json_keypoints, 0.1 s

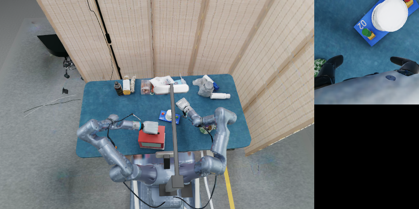R 467 -148 139, -7 0 -100, 87 49 -6, 87, tips -6 76 140, -14 147 148, -20 78 90, -37 79 82, -54 81 72. L 278 86 197, -6 1 -100, -12 -99 0, 43, tips 1 91 129, 19 126 151, 19 79 82, 36 83 73, 54 83 67. Camera -119 46 1397, 46 -1 -89, -4 -100 -2
{"right": {"points": [475.7, -148.9, 258.2, 420.6, -174.4, 141.7, 513.8, -122.5, 135.3], "thumb": [-5.8, 76.0, 139.5], "index": [-14.5, 147.3, 148.0], "middle": [-19.5, 77.9, 90.4], "ring": [-37.4, 79.4, 82.4], "little": [-54.5, 81.2, 72.2]}, "left": {"points": [284.8, 84.8, 317.0, 274.4, 54.3, 197.2, 281.7, 117.3, 197.3], "thumb": [1.2, 90.8, 128.7], "index": [18.8, 125.7, 151.1], "middle": [18.8, 79.0, 82.3], "ring": [35.8, 83.1, 73.3], "little": [54.3, 83.3, 67.1]}}

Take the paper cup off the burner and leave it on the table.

{"right": {"points": [480.3, -108.8, 257.7, 429.0, -133.3, 139.8, 520.6, -83.3, 135.9], "thumb": [-5.9, 75.7, 139.7], "index": [-14.5, 147.5, 148.0]}, "left": {"points": [284.0, 84.6, 345.2, 276.8, 75.1, 225.3, 279.2, 94.9, 225.3], "index": [18.8, 125.5, 151.1]}}
